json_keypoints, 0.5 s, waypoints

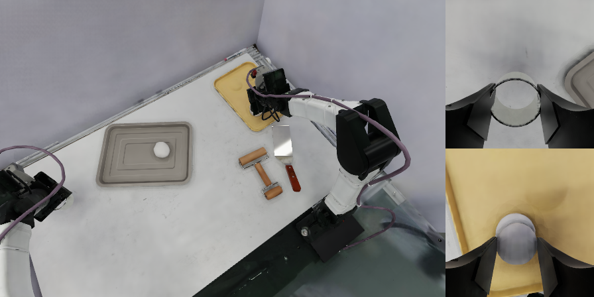R 470 -377 41, 65 -10 -76, -15 -99 0, 52. L 519 388 90, 54 17 -83, 30 -95 0, 56. Camera 158 -2 759, 30 -20 -93, -55 -84 0
{"right": {"points": [392.1, -364.6, 131.8, 475.1, -341.1, 40.9, 464.5, -412.2, 41.3]}, "left": {"points": [455.0, 367.9, 189.7, 530.7, 351.6, 90.5, 507.9, 424.1, 90.3]}}

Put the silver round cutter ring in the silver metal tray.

{"right": {"points": [394.5, -369.0, 142.3, 482.1, -352.9, 56.9, 474.0, -409.7, 57.2]}, "left": {"points": [498.1, 233.9, 187.6, 570.9, 225.3, 88.7, 556.3, 278.2, 88.5]}}
